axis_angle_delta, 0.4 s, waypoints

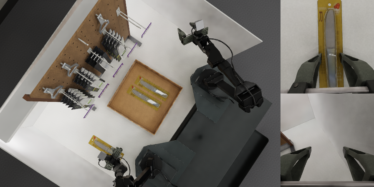R 288 -433 272, 75 -35 -56, -48 -87 -9, 68. L 231 418 20, 43 0 -90, 6 -100 3, 42. Camera 251 54 1436, 3 -4 -100, -82 -57 0

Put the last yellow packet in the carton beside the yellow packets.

right position: 0.0 0.0 0.0; rotation: 0.63 -0.78 -0.02 0.1; gripper: 6.9
left position: 0.1 -0.1 -0.6; rotation: -0.35 -0.29 0.89 0.7; gripper: 4.3
